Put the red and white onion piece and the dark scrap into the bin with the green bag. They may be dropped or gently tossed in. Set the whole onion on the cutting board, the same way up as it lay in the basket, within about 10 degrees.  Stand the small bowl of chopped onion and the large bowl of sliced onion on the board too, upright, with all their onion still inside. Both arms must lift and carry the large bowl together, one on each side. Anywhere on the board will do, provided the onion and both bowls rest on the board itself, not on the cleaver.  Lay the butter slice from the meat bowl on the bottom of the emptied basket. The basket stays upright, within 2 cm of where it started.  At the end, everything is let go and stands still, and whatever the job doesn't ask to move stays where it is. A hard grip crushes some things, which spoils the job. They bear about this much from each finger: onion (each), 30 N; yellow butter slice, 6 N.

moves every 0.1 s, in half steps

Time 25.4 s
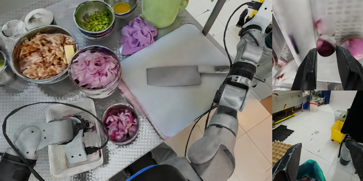C568 R608609371544517588590500456061e568606288 L460635274500597524402506479022e442586225

L505472494
L504474493
L505470494
L504476493
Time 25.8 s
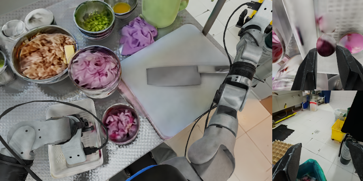C568 R608610371544518588590500456061e568606288 L461631274501597523402506479022e443584225

L503480495
L503482495
L502484496
L502484496
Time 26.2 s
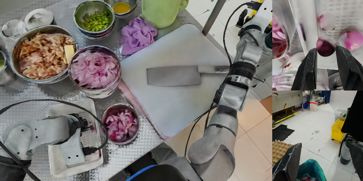C568 R608610371544518588590500456061e568606288 L461628274501597523402506479022e444582225

L502486496
L504486496
L504492497
L502494496
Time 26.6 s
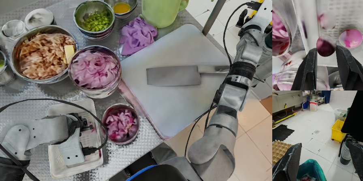C568 R608610371544517588590500456061e568606288 L461627274501597523402506479022e444581225

L501496498
L502498496
hold
hold
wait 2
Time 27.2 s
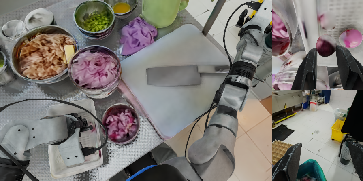C568 R608610371544517588590500456061e568606288 L461626273501597523402506479022e444581225

hold
hold
L503496504496486494500
L508494506494472486500
L511492510492462480500
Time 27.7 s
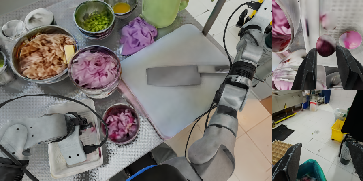C568 R608609371544517588590500456061e568606288 L462626273502598522404509472022e444580225

L514494512490460479500
L514494512490460479500
L514494512490460479500
L512492511492460480500
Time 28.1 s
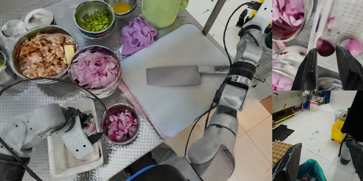C568 R608609371544517588590500456061e568606288 L464624275510598517417517448022e445579225

L514492512492460480500e508484502
L513492509492460480500e508482502
L515494510490460479500
L515498510488460479500
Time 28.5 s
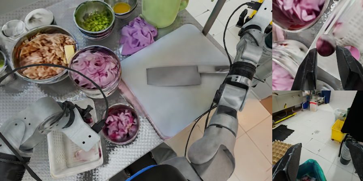C568 R608609371544517588590500456061e569606287 L466623276517597515434523429022e446577225

L514494512490460479500
R475500483499488493500 L512492511491460482500
R450500466499474484500 L512492511491460482500
R452494471501476489500 L510496507493474487500
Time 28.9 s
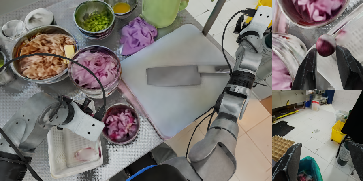C568 R604611367538517591592492463061e572614282 L468622278524596515454524414022e447576226

R443482471504472491500 L510496507494474486500
R440492463502470487500 L511492510494470486500
R430502452500464482500 L512490513493464483500
R426494452502462483500 L512492513492462480500
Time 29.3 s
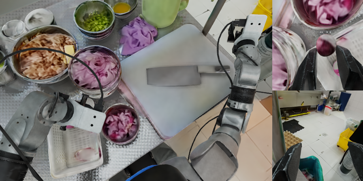C568 R595611361524514596596484478061e575620275 L469621279528595515470524408022e447575226

R429494451502462483500 L513492513492460480500
R429494449500462482500 L513492513492460480500
R433496446500462482500 L513492513491460482500
R435498447500464482500 L512492513491460482500
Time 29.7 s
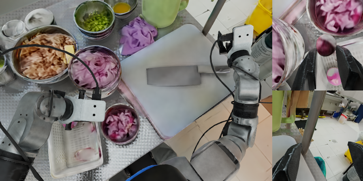C568 R579611351498514599595470506061e580623265 L472619280536591518499520402022e448574226

R438498446500464482500 L512492513491460482500
R439496447501464480500 L512492513493460483500
R440496445503464481500 L512492513493460483500
R442496446504466484500 L512492513493462483500
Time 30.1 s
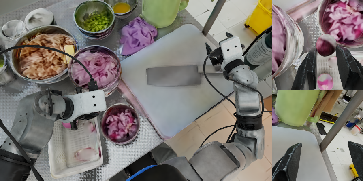C568 R566612342476517596586458529061e583623257 L474618282541589523524514404022e448573226

R467494463503478490500 L509492509495474488500
R470494462504478491500 L511492510495476488500
R466498456507476490500 L510490512496472487500
R473498464508482493500 L508492511496476489500
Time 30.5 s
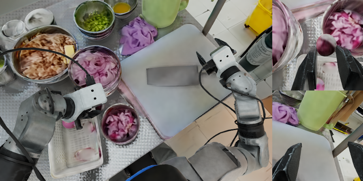C568 R558612336462517591578453541061e585623253 L476618283543587525538508408022e449573227

R470498462510480494500 L505490512497474487500
R463500457510474494500 L509490513496470487500
R476502463507480495500 L508490511496476489500
R472500461511478496500 L510490512496474489500
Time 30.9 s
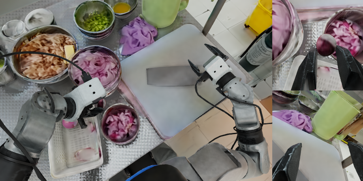C568 R549611328447513584567447551061e584624248 L478617284546584529554500416022e450572227

R467502454514474498500 L512490515496470487500
R480502465512482499500 L509492513496476489500
R476502463513480500500 L528490525496476485500
R468504457517476502500 L547490539497474479500
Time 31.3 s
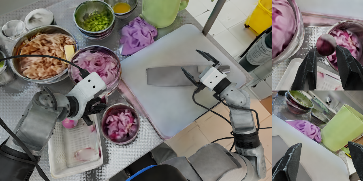C568 R541611321434506575559442557061e583626245 L481616287547581534566493425022e451572229

R466506452517474502500 L567492549497480474500e515524550
R471506459515476501500 L567494549498486477500e518530554
R476506463513478500500 L568490552504492479500
R488508479508488502500 L541486539506494487500
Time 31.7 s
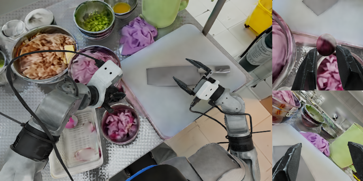C568 R534612313422499562549436560061e580629243 L494616295555576536569483430022e455576238

R488506479508488502500 L544490538505496487500
R484506474510486503500 L552494544505496487500
R479506470512484504500 L562496549504498484500e537532547
R488506479508490502500 L541492539505498487500e525530535
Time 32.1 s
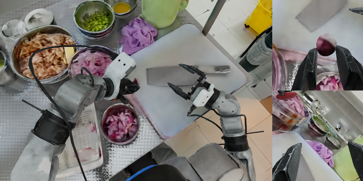C568 R529612308415494553542432560061e579631242 L504616301561570536568477430022e460579245

R491506482506492501500 L529492535504496491500
R494506486504492502500 L522492531505496494500
R494506486503494504500 L529498528503498495500
R496506489503496504500 L520496528504498496500
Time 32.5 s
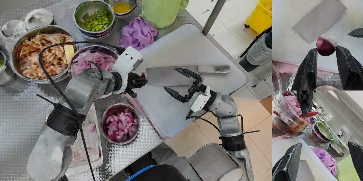C568 R526612304412492546538430560061e578632243 L509615305564567537567474430022e464582249

R499506493501498503500 L516498522504498496500
R503506495502498501500 L511496519505498498500
R505506498 L510496516
R505506498499500502500 L511498514503498499500
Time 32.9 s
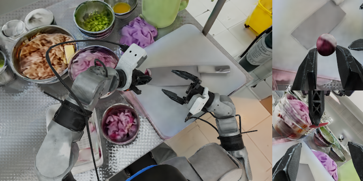C568 R525612302410491542535428560061e577632243 L512615307566565538567473431022e467583250

R505506498 L506496514e509512509
R505504498498500504500 L507498513504500497500e509512509
R504504500 L505498512
R506504501499502502500 L502500510
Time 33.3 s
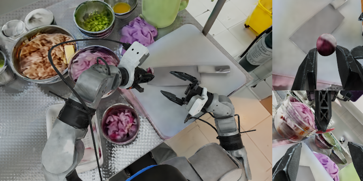C568 R524612301409490540534428560061e577633243 L514615309567564538566472430022e468584251

R510504503 L500500509
R510504503 L497500505
R511504505496506503500 L496500504
R511504505496506503500 L496500504
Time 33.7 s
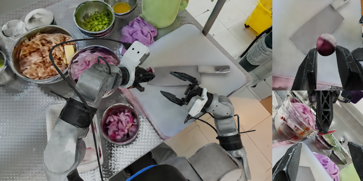C568 R524612301409490540534428560061e576633243 L515615309567563538566472430022e469584252

R509504504 L496500504
R507502504 L496500503
R505502503
hold
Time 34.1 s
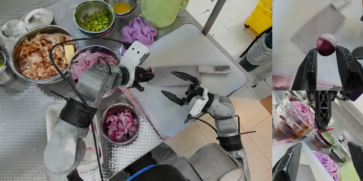C568 R525613302410490541535428560061e576633242 L514615309567564539566473430022e469584252

hold
hold
hold
R480496512512498490500
R462492526523496480500
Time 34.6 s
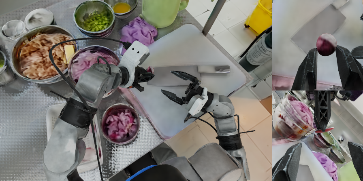C568 R524613302410490541535428559061e576633243 L514615309566564539567473430022e469584252

R441494537528494471500
R435498541526494471500
R435502537517498479500
R439506532509500487500
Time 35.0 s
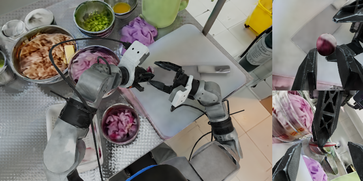C568 R512611309407497536521414547061e574634257 L514615309566564539567473430022e469584252

R461508519501502494494
R482506509500500496494
R495504502501500498488
R496498500503500499488
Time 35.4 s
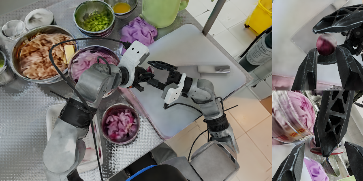C568 R509612311407499537520414547050e572634259 L514615309566564539567473430022e469584252

R497498501503500499488
R497498501503500499488
R497498501503498499488
R498498499501498498488
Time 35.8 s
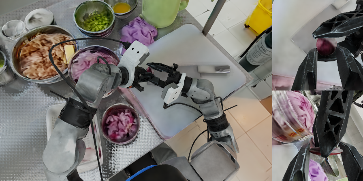C568 R509612311407498537520414547037e572634260 L514615309566564539567473430022e469584252

R498500499501498498488
R498500499501500498494
R498500499500500500494
R498500499500500500494 L502500501500500500520
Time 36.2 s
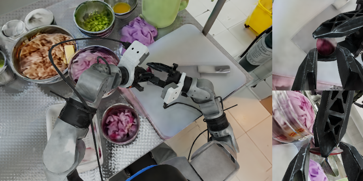C568 R509612311407499537520414546037e572634260 L514615310566564539567473430025e469584252

R499500497500500500504 L502500501500500500520
L502500501500500500513
hold
hold
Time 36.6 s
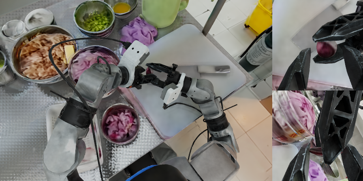C568 R508612310407499537519413546037e572634260 L514615310566564539567473430041e468583251

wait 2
L479484487
L457466474
L442454464499498502500
L463470470
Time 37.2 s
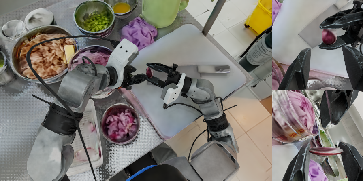C568 R508612311407499537520414546037e572634259 L506609307564564542568476431041e463581248

R516500508495508502500 L461486467496496504500
R530500515489516504500 L450498461494492508500
R542498519486520506500 L433498455494488513500
R529494513490514506500 L456502467494494508500
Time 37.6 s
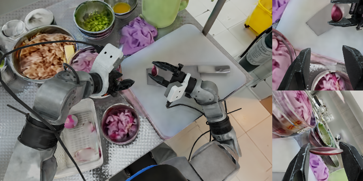C568 R513612313411500545525417549037e574634257 L496607301558568544574478436041e457579242

R529494514488514505500 L458510468493492510500e475506478
R532496516487518504500 L447512467494488513500e471508474
R542498519484522505500 L426514460495484518500
R531496513489516504500 L446512470495488513500
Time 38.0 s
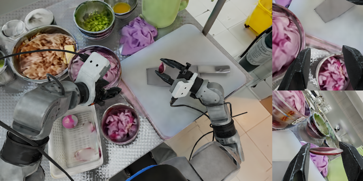C568 R519612316416502555532421552037e575633254 L487608295550573546579482441041e452579237

R531496513490516506500 L447516471495490515520
R535498515488518505500 L440520468492488516520
R542498519486522506500 L421522460492484521512
R531498513489516504500 L444520469493490514500
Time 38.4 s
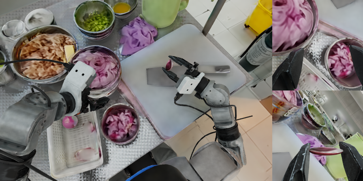C568 R525612319423504563540426554037e576633252 L476610290540579547584488448060e448578231

R533498514488516505500 L446522470493494519500
R540500518486520506500 L441524466490496524500
R546500521484522505500 L428526461489492530500
R555500525479528505500 L427532459487498536500
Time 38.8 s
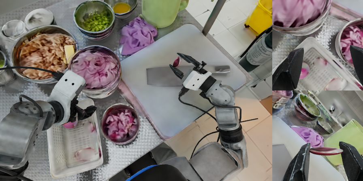C568 R532611322431507572549432554037e577632252 L467613284528585544586497450060e446577226

R564500528477532506500 L426536456483502538500
R571500531476536508500 L426538456481506542500
R574500531476536508500 L427538459480508544500
R567500527479534507500 L429550467484506537500
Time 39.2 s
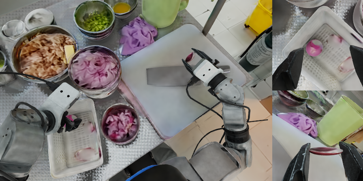C568 R543611327446515583563442552037e579630253 L455619277510593534583511446060e446575222

R560500523481530506500 L432562475488504528500
R551500519486526506500 L438564480492502521500
R559500521483530507500 L461542489495502513500
R569502523481534511500 L479520496498500508500
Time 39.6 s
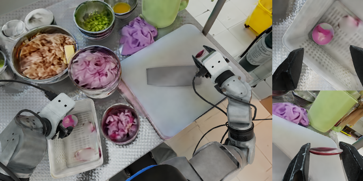C568 R551612330458521588572449547037e580628255 L447627273501595530581517443060e444578220

R574502526479538512500 L489508499
R579506526479540512500 L492506498
R580504524479540512500 L493506496
R581506521479540514500 L493506496
